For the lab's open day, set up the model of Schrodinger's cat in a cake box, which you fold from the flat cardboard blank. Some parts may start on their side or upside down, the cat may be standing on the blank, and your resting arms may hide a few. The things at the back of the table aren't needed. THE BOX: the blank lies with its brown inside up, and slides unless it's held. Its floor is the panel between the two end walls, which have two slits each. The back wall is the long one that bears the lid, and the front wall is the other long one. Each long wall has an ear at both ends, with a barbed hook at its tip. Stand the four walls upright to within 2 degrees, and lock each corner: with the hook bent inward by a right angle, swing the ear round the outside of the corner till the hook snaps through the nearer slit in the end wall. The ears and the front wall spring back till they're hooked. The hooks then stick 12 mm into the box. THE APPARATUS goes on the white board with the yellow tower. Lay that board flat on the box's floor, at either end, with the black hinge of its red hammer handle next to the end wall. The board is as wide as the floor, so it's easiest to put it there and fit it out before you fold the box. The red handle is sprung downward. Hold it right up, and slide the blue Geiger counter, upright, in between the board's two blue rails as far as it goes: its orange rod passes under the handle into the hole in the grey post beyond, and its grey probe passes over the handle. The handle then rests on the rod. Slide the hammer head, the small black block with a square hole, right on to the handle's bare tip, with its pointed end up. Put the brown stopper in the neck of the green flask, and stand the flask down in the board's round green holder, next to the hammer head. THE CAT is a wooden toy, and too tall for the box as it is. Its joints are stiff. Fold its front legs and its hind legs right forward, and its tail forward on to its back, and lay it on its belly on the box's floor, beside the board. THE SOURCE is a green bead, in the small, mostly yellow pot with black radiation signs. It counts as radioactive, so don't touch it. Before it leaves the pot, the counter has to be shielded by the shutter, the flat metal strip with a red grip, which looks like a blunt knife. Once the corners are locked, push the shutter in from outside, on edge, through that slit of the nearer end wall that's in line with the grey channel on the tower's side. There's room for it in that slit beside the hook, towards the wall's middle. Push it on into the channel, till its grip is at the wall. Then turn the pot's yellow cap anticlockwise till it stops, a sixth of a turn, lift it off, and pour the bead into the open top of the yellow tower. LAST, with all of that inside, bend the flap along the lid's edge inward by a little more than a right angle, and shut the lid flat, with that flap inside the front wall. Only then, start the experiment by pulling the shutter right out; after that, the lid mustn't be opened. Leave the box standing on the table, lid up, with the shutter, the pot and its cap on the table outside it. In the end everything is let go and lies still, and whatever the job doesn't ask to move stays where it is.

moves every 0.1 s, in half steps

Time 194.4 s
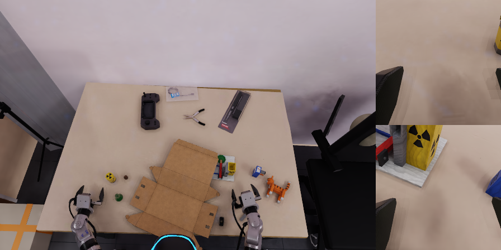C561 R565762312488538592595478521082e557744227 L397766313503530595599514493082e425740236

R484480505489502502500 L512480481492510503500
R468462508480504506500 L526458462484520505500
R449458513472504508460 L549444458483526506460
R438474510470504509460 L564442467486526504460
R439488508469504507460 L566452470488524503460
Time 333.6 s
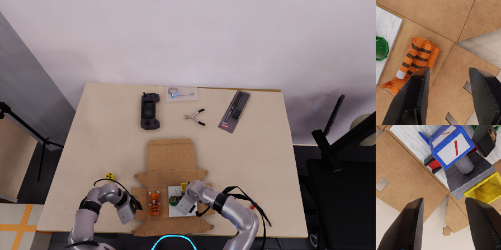C561 R510748300497599510420492559036e546688269 L454752283545586476417530452035e421699258

R553516498508456490500e541516482 L475516520521532529500
R553516498508456490500e539516483 L475516525521532529500
R549516500511456491500 L475516528521530529500
R542516502511454491500 L476516534521530529500
R542522500510456489500 L478518537521530529500
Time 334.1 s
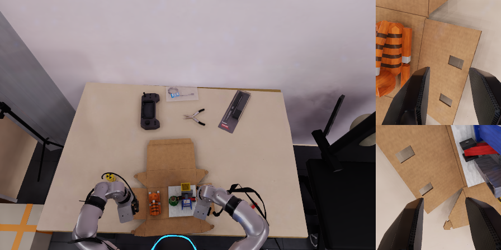C561 R522752300499598517404494527036e554690265 L447757288517597481403513478035e423700262

R528516499505472492500 L487510529516522518500e508514514
R523516500506476494500 L488510526514518515500e507514512
R519518500504478495500 L492510529512516516500
R523518500504476495500 L493510530513518518500
R516514499502482496500 L497508521510512513500
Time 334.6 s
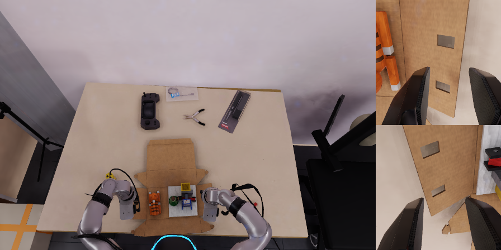C561 R526756300499598521400497509036e556692263 L445760293503599488400502491035e426702265

R513512499503486498500 L499504513506506506500
R509514499503488498500 L501500506
R511516498504486495500 L505498504
R509516499504484495500 L504498502
R511514498502484496500 L505498504
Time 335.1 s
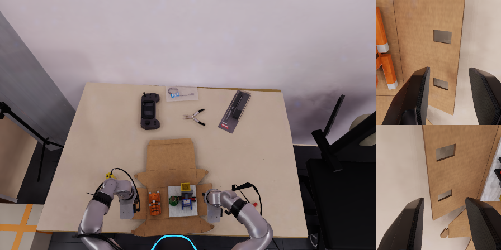C561 R528758301499597524400499498036e557693263 L444760294500600490400500493035e426702266

R508510497501488497500 L504498502
R505506497
R504504500
R502504499
hold
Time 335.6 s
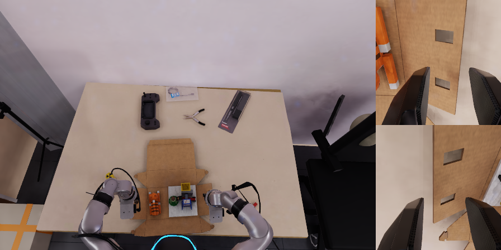C561 R529760300498597524400500492036e558693263 L445760294501600490400500494035e426703266

hold
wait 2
R499512498 L500512500
R497526499 L500522500
R498534501 L500532500
R498534504 L502534499
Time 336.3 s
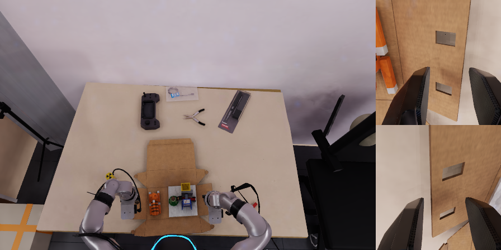C561 R529764300498597523400500493036e557695264 L445764294501600491400500494035e426704266

R493518504 L506522499
R486504504 L512508500
R480492503 L519496500
R476486499 L525492499
R471476499502502503490 L527484497497500499491
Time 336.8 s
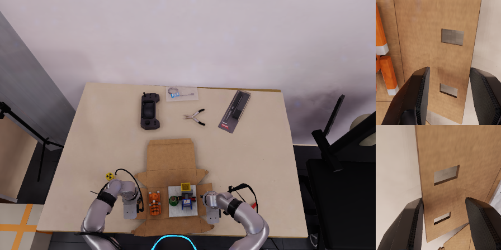C561 R528765300501597525400503493034e556696265 L446764295498600492400497493034e427704267

R468472498502502503490 L533480496498502497490
R458466498501498506484 L540474496499502494483
R451464497501496509488 L549472495498502489487
R443464496499496510489 L559472496497500488488
R436468495499494513493 L563476496496500486493
